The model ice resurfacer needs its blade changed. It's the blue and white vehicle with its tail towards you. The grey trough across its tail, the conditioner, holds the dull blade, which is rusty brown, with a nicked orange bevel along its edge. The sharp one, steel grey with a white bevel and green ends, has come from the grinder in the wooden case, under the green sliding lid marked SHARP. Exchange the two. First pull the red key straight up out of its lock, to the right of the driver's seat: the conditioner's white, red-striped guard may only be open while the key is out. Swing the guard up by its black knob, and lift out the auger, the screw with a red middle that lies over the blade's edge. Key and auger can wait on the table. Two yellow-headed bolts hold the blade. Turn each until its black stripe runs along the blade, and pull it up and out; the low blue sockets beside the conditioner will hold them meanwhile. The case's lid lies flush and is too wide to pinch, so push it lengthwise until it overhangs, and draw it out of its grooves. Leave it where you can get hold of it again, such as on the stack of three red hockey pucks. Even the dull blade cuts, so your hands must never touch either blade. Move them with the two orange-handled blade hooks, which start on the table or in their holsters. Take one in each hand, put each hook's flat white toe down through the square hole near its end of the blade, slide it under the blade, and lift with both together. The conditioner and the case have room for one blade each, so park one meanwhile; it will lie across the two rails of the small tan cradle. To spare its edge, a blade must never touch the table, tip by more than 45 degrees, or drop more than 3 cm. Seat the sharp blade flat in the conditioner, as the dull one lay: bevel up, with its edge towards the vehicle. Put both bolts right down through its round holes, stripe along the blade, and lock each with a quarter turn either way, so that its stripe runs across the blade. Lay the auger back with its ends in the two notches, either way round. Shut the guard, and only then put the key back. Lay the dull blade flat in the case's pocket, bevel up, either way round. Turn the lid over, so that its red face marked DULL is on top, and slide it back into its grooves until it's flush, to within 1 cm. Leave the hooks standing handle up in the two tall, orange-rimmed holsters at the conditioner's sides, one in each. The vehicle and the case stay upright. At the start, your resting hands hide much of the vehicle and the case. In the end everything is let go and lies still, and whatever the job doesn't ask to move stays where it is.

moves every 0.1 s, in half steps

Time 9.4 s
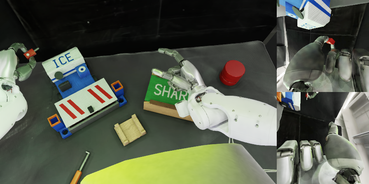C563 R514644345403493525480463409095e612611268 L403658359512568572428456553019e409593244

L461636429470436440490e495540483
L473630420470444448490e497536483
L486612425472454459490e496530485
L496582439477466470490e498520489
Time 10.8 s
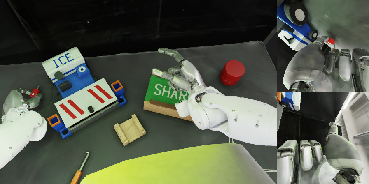C563 R514644345403493525480463409095e612611268 L398691340513580559402503518019e409604240

L502512500
L502508500
L500504500
hold
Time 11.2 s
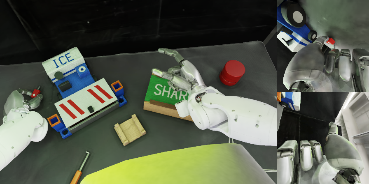C563 R514644345403493525480463409095e612611268 L399692340513580559402503518019e410605241

L500502500500500500519
L500502500500500500519
L502502500500500500514
hold
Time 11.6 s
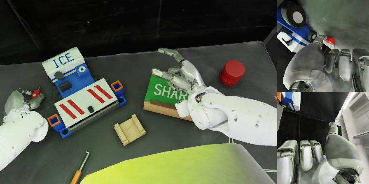C563 R514644345403493525480463409095e612611268 L399693340513580559402502519033e410605241

hold
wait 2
L498494498
L499490496
L497480493
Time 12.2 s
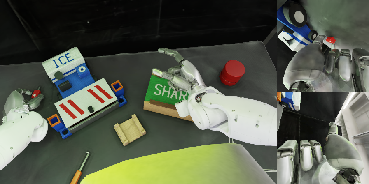C563 R514644345403493525480463409095e612611268 L399691339513580559402503519033e409603240

L497474491
L493466491
L494462489
L495462493502498500505
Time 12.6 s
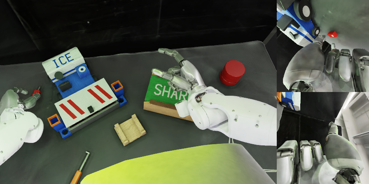C563 R514644345403493525480463409095e612611268 L398684337513580559402503518034e405598237

L498464500502498500505
L525452484507510505500
L548442468515520509500e473458465
L551438464519520507500e476460461
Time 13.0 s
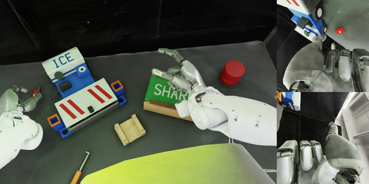C563 R514644345403493525480463409095e612611268 L406674333516576564404497527037e401591231

L553436464519520507500
L553438464519520509500
L553438464519520509500
L553438464519520507500
